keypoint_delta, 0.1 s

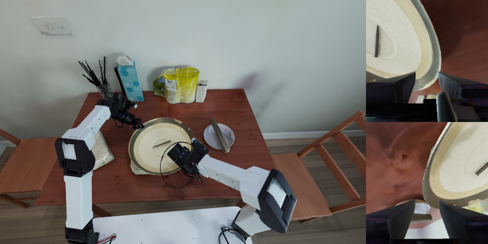R 34 705 365, 9 79 61, -80 -31 52, 37. L -232 707 553, 48 84 23, -74 26 62, 36. Camera 831, 0 77 63, 100 0 0

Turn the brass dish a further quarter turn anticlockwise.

R491500494508501494506496504 L493502503507498505513491501
